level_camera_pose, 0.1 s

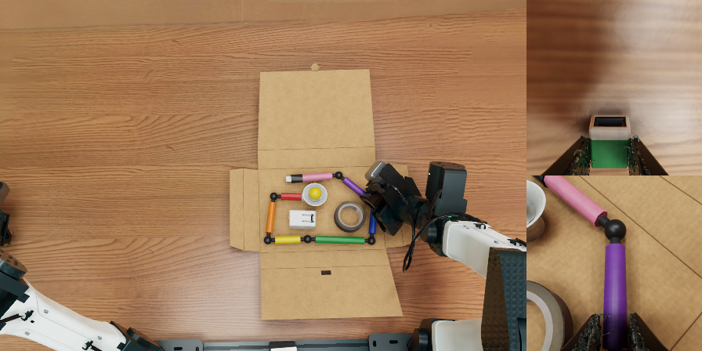R 207 872 289, -56 67 49, 65 -2 76, 13. L -534 872 203, 2 100 2, 100 -2 -1, 19. Camera 895, -1 93 36, 100 1 0
R552718322444567549565498576013 L366718301502600502600498499019

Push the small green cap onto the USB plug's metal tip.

R552718322444567549565498576000 L367717301502600502600498498009
